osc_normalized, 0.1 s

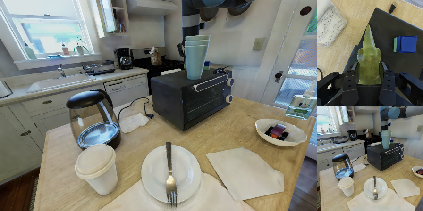R 783 -129 257, 7 -17 -98, -94 -35 0, 39. Camera 379 412 351, 70 -54 -47, -63 -77 -7

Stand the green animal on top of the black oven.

[0.000, 0.000, 0.000, 0.000, 0.000, 0.000, 0.99]
